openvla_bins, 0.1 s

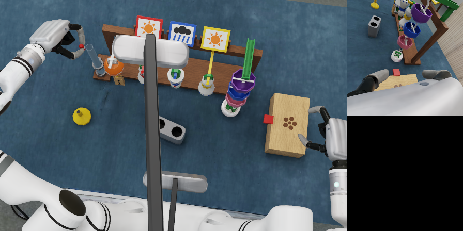R 355 25 1150, -65 -34 68, 34 -93 -14, 60, tips -4 83 137, -15 134 153, -14 79 81, -30 80 71, -46 83 61. L -250 -189 1193, 78 23 59, 10 -96 25, 11, tips -2 94 117, 21 109 144, 18 80 81, 34 81 71, 54 79 71. Camera 1354, 0 -26 -97

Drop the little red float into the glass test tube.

128 128 128 128 128 128 150 128 128 128 128 128 128 128 128 128 128 128 128 128 128 128 129 126 128 128 128 129 0 128 128 128 128 128 128 128 128 128 128 128 128 128 128 128
